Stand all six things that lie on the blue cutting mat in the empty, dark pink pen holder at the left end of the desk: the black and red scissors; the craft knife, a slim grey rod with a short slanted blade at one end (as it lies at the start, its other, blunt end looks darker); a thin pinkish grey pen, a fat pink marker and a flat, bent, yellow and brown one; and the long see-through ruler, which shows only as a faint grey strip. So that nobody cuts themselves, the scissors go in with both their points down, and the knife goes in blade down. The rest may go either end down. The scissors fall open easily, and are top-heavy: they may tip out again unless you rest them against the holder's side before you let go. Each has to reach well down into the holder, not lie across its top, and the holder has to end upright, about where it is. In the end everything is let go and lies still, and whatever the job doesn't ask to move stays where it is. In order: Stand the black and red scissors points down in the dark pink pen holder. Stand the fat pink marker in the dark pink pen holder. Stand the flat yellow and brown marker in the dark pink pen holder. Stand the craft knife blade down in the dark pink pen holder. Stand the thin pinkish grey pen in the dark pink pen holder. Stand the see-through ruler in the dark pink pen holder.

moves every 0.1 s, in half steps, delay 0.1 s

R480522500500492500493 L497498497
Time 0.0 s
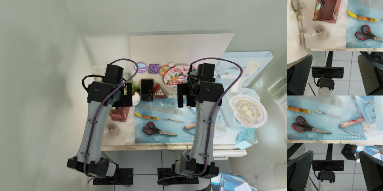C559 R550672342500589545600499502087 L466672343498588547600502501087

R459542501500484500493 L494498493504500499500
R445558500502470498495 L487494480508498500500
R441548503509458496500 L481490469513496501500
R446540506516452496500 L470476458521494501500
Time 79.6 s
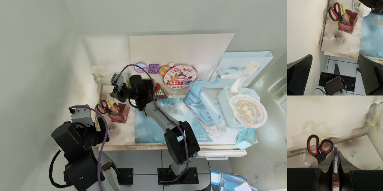C559 R451689367407523530531500595005 L444661310487556582599501516087

R499594506508498506495
R504590507510500508495
R504572509512500510495
R499548513514498509495
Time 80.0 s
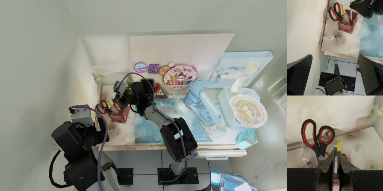C559 R452705365408526529531502595005 L444661310487556582599501516087

R499538515515498511495
R501534514514498509495
R504538509512498510495
R504536507510498508495
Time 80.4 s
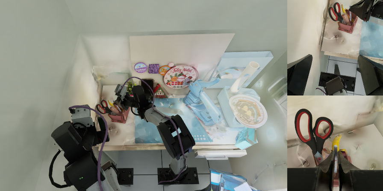C559 R453710366408524530531501595005 L444661310487556582599501516087

R501530506510496508495
R499524506510496508495
R501524504510496508495
R502528502508496506495
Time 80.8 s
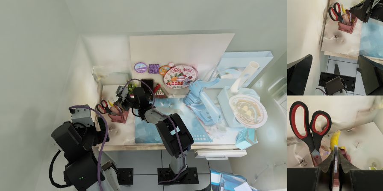C559 R453712367408523531532500595005 L444661310487556582599501516087

R502532502508496506495
R502526502508496506495
R500522502508496506495
R500516500508496506495
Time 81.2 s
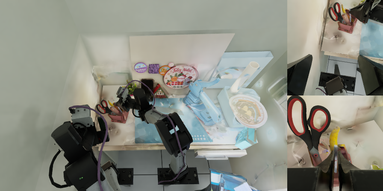C559 R453715367408523531532500595005 L444661310487556582599501516087

R500514500508496506495
R500514500508496506495
R500516500507496505495
R498510500507494505495
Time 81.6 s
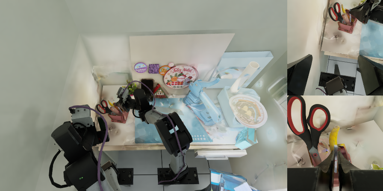C559 R454717367408523531532500595005 L444661310487556582599501516087

R497496503508496506495
R497490503508496506495
R497492503507498505495
R498492502
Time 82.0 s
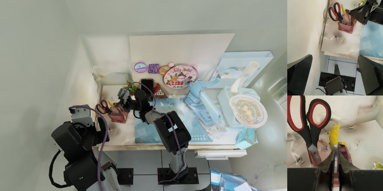C559 R454717367407520530530499595005 L444661310487556582599501516087

R498492500
R498494500
hold
hold
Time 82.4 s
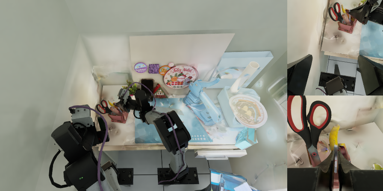C559 R453717367406519530530498595005 L444661310487556582599501516087

hold
R500498500500500500516
R500498500500500500516
R500498500500500500514
hold
